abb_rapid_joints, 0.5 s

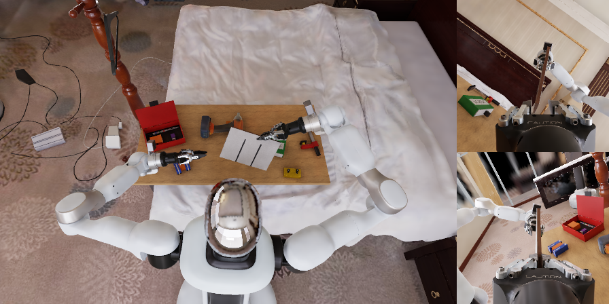R joints 28 31 -51 83 74 -35 -76, 465 -95 436, -15 92 -36, 91 -1 -41, 8. L joints -3 -16 59 -93 -103 6 68, 426 135 349, 11 -98 15, -80 0 61, 31. Camera -168 6 1376, 51 2 -86, 5 -100 1
T_ROB_R: MoveAbsJ [27.6,31.2,-51.3,82.8,73.6,-35.3,-75.7], vmax, fine, tool0;
T_ROB_R: g_MoveTo 8.0;
T_ROB_L: MoveAbsJ [-2.9,-16.2,58.7,-93.0,-103.3,6.3,67.7], vmax, fine, tool0;
T_ROB_L: g_MoveTo 31.5;

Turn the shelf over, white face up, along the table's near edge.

T_ROB_R: MoveAbsJ [19.6,34.8,-54.2,87.1,105.5,-37.5,-51.1], vmax, fine, tool0;
T_ROB_R: g_MoveTo 0.0;
T_ROB_L: MoveAbsJ [-2.1,-18.0,59.9,-93.4,-106.5,11.2,66.8], vmax, fine, tool0;
T_ROB_L: g_MoveTo 40.4;
